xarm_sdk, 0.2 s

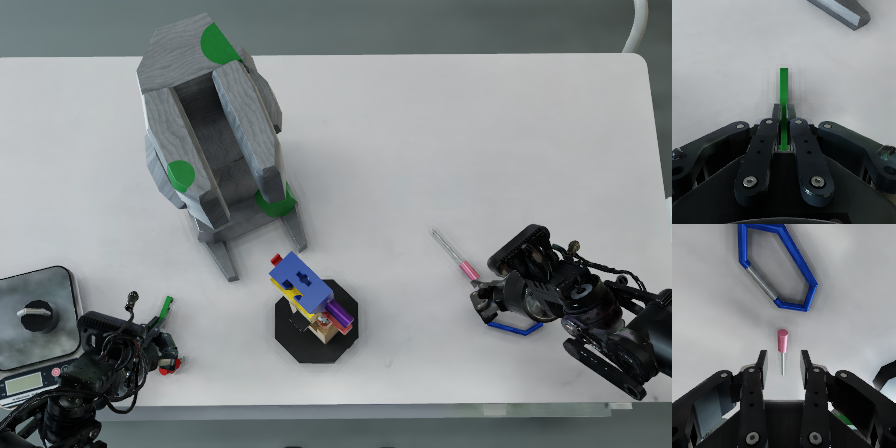R 382 -209 64, 32 28 -90, -66 75 0, 37. L 303 301 20, 55 -17 -82, -28 -96 0, 8. Camera 141 18 1183, 28 1 -96, 2 -100 0
right.set_servo_cartesian([382.3, -208.6, 63.7, 179.9, 25.2, -139.0])
right.set_gripper_position(359)
left.set_servo_cartesian([303.1, 300.7, 20.0, 179.7, -35.2, -16.2])
left.set_gripper_position(74)

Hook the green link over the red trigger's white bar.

right.set_servo_cartesian([382.4, -208.5, 63.8, 180.0, 25.2, -139.0])
right.set_gripper_position(353)
left.set_servo_cartesian([303.1, 300.6, 19.1, 179.6, -35.2, -16.1])
left.set_gripper_position(216)
